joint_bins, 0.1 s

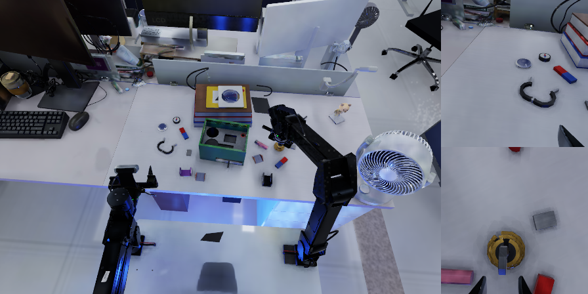R joints 16 106 82 -44 20 43, 429 -237 95, 40 -25 -88, -50 -86 1, 23. L joints 4 1 0 -9 0 -2, 243 315 117, 97 6 -23, 8 -100 4, 88. Camera -137 9 932, 52 1 -85, 5 -100 2

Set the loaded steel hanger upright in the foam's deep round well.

128 128 128 128 128 128 63 128 128 128 128 128 128 255
